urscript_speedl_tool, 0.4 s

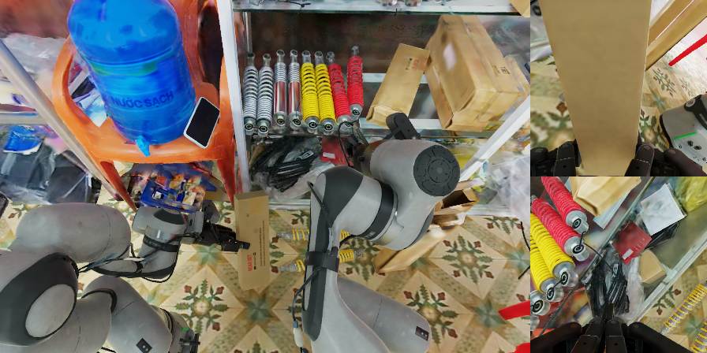R 214 600 460, -4 76 65, 57 55 -61, 0. L -78 956 378, 86 52 0, 35 -57 -74, 53. Camera 1143, -1 83 56, 100 1 0

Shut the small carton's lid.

speedl(in_tool([0.101, 0.025, -0.001, 0.13, 0.24, 0.51]), a=5) # right
rq_move(254) # right
speedl(in_tool([-0.068, -0.003, 0.027, -0.07, -0.12, -0.66]), a=5) # left
rq_move(220) # left
